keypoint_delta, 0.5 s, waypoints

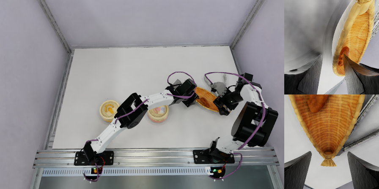R 430 913 421, -22 95 20, 69 1 72, 71. L 289 944 493, 55 73 40, 59 -68 42, 38. Camera 968, -2 87 49, 100 2 0

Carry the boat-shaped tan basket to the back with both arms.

R500514499547501550449500448 L502498501477525486523473518
